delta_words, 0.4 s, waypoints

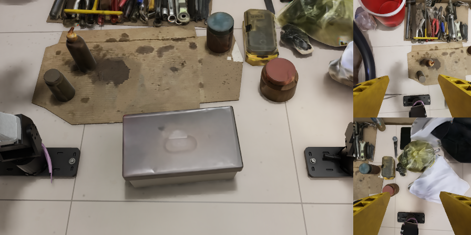R 386 412 513, -2 90 44, 100 2 1, 94. L -380 413 531, 5 89 45, 100 -4 -4, 94. Camera 707, -4 88 47, 100 5 0

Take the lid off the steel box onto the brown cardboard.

R left 131 down 54 near 103 tipnear 12 ccw 4 tipleft 13 L right 111 down 53 near 120 tipnear 11 cw 1 tipright 13
